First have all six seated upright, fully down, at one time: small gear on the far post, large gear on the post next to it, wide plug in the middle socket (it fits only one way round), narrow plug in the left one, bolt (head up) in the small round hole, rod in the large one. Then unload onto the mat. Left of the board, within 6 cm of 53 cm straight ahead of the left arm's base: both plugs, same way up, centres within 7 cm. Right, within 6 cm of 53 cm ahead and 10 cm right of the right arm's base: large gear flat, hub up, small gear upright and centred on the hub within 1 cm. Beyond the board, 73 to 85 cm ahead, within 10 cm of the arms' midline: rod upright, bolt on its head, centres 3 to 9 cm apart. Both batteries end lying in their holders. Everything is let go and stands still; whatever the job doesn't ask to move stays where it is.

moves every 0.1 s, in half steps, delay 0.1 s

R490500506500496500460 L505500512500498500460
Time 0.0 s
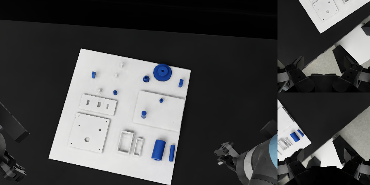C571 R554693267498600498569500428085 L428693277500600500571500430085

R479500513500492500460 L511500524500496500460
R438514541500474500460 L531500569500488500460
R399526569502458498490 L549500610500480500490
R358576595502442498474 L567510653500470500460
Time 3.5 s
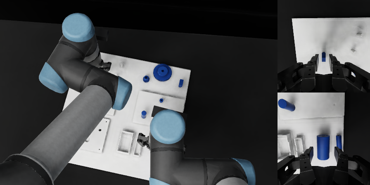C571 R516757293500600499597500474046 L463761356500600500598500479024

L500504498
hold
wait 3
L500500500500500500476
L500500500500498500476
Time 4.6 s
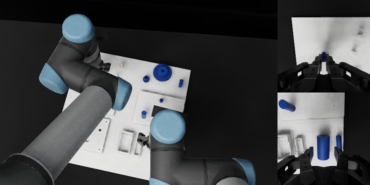C571 R516756293500600500597500474046 L463761356500600500598500480009

L491460446500500500491
L486456407502500500491
L480464371
L477474349
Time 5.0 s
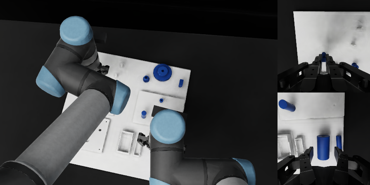C571 R516756293500600500597500474046 L461758349500600500598500480009

L482492373
L486506405
L491510440
L497506468
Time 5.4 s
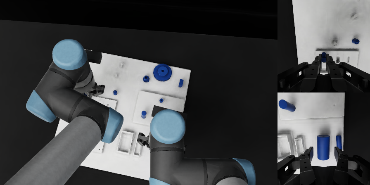C571 R516756293500600500597500474046 L459758334500600500598500480009

L499502484
L502496494
L502494498
L502494500
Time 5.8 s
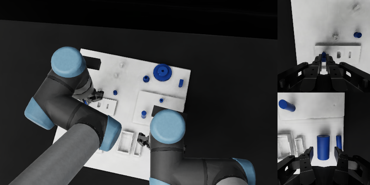C571 R516756293500600500597500474046 L458759332500600500598500480009

L502494502
L502494502
L502496502
hold
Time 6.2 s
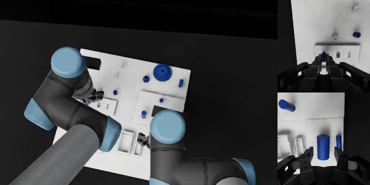C571 R516756293500600500597500474046 L459758332500600501598500480009

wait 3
L500504500
L500506498
L500510498
L500512498
L498514498
L498516498
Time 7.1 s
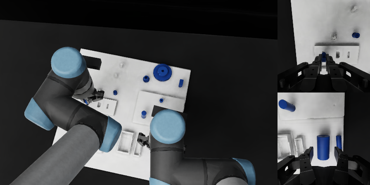C571 R516756293500600500597500474046 L459758332500600501598500480009

L498514498
L498514496
L498512496
L498510496
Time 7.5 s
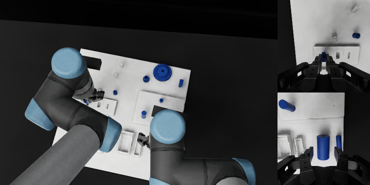C571 R516756293500600500597500474046 L459759332500600501598500480009

L498510496
L498508496
L498508496
L498506498
L500504498
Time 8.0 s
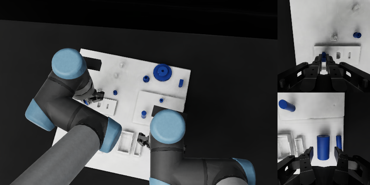C571 R516756293500600500597500474046 L459760332500600501598500480009

hold
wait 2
R498512500 L500502500
R496522500 L500508500
R496538500 L500510500
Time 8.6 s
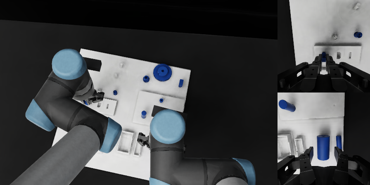C571 R516757293500600500597500474046 L459760332500600501598500480009

R498552498 L500512500
R498546498 L500510500
R498534498 L500506500
R498522498 L500504500498502500514
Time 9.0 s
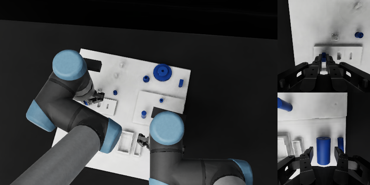C571 R516762293500600500597500474046 L459761332500600501598500480009

R498512498 L500500500498502500512
R498508496 L500488500498502500512
R498504496 L500474500500500500512
R498504496 L500424500500500500505
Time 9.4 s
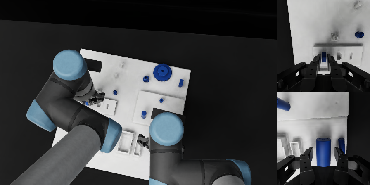C571 R516763293500600500597500474046 L459762331500600500598500479021

L500374502
R498500498500500500460 L482330495
R500500500500498500460 L463304488502496498500
R500498500500498500460 L414328464502492498500
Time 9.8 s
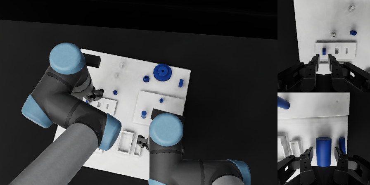C571 R515764293500600500597500474046 L458748331500600500598500479021

L371360444502488500500
R496482502500498500468 L332404424502484500500
R492466502500498500470 L306442411502482500500
R453448512502496500470 L302466409502482500500
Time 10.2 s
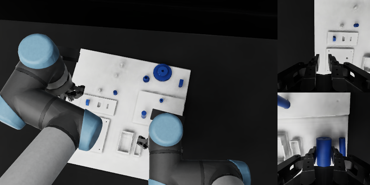C571 R515763293500600499597500475030 L442732324500600500599500484021

R413436522502494500470 L306482409502482500500
R369446532502494500490 L347488429502486500500
R338460540502492500490 L387492447502490500500
R355484535500494500490 L428492467502494500500
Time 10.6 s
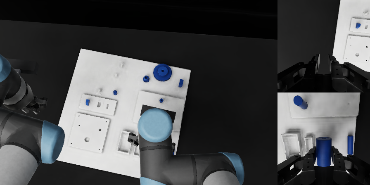C571 R504757295500600500597500477030 L421731314500600500600500491021

R383506529 L459494482
R423512520 L478494491
R455510512 L488494497
R476506507 L492494498
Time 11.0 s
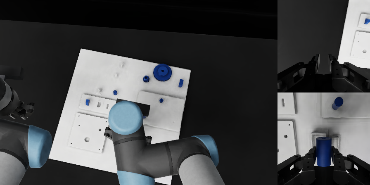C571 R491757298500600499598500479030 L417731312500600500600500492021

R488502505 L496494500
R494500504 L496494500
R498500504 L498496500
R498498504
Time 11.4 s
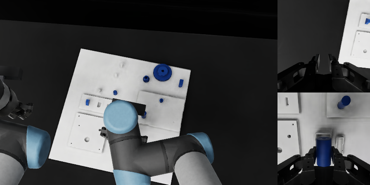C571 R490757298500600499598500479030 L416730312500600501600500492021

hold
hold
hold
hold
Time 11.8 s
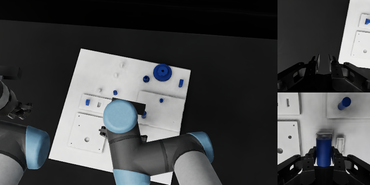C571 R490757299500600500598500479030 L416730312500600501600500492021

hold
R500506500
R500510500
R500518500
R502526498
R502526498
R502524498
R502518498
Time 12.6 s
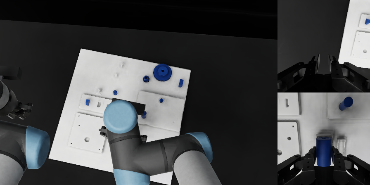C571 R489760299500600500598500479030 L416730312500600501600500492021

R502512498
R502508498500500500514
R502504496500500500508
R502502496500500500508
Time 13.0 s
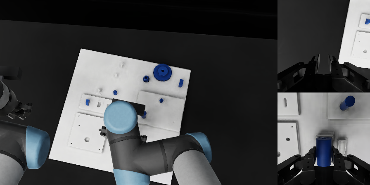C571 R489761299500600500598500479030 L416730312500600501600500492021

R502502498500500500508
R502484498500500500505
R502468500
R514444497
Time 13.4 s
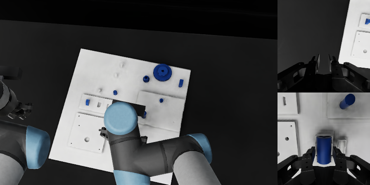C571 R490761299500600500598500479038 L416730312500600501600500492021

R526426497500498500500
R576436488500496500485
R621450478502494500485
R665472468502492500485
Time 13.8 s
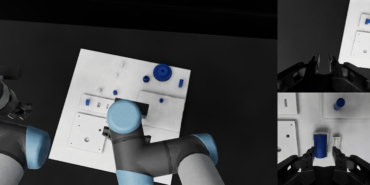C571 R495754298500600499598500480038 L416730312500600501600500492021

R694488459502492500490
R684522461500492500500
R663552464500492500500
R615554475
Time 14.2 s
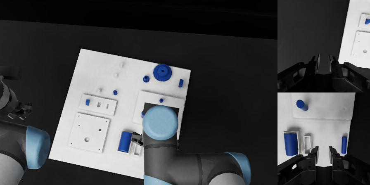C571 R517754293500600500599500484023 L416730312500600501600500492021

R573548485
R540530492
R520518497
R510508500
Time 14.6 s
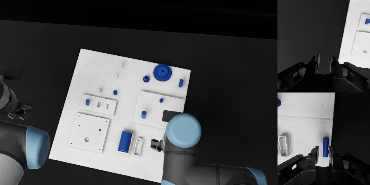C571 R525760291500600500599500485023 L416730312500600501600500492021

R506502500
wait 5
R500510500
R500520500500502500500
R500526500
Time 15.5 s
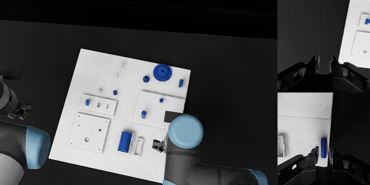C571 R526761291500600500599500485023 L416730312500600501600500492021

R500530500
R500524498
R500516498
R500510498
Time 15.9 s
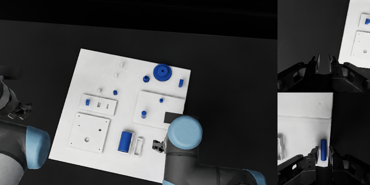C571 R526764291500600500599500485023 L416730312500600501600500492021

R500506500
R500504500
hold
R500502500500500500477
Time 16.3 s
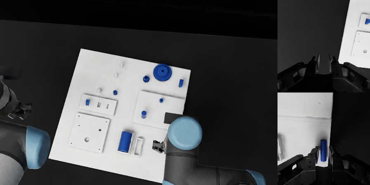C571 R526764291500600500599500485023 L416730312500600501600500492021

R500502500500500500477
R500502500500498500477
hold
R494482498500498500488
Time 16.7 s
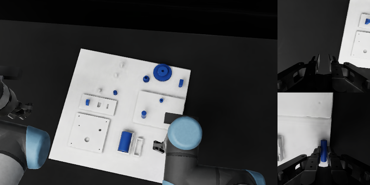C571 R526764291500600500599500485013 L416730312500600501600500492021

R490464498500498500487
R448454506500502500487
R407448516502504500490
R363458524502508500490
